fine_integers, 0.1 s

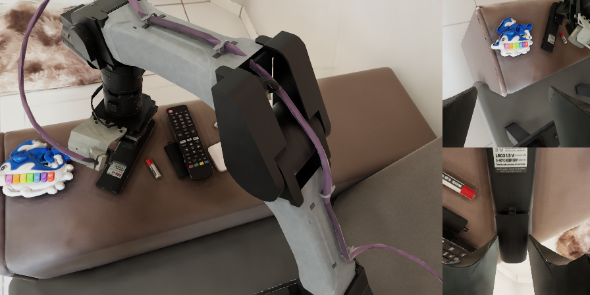R 383 -1 45, -16 12 -98, 59 81 0, 32. L 283 324 245, 59 -53 -61, -30 -84 45, 81. Camera 68 5 578, 39 -26 -88, -30 -94 15
38278,-100,4510,-9064,-28033,-985,3229,28258,32408,24537,24082,-1625,9321,8135

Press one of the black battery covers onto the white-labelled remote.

38718,-253,5102,-8897,-28066,-1352,2686,28270,32386,24545,24061,-1625,9332,8206
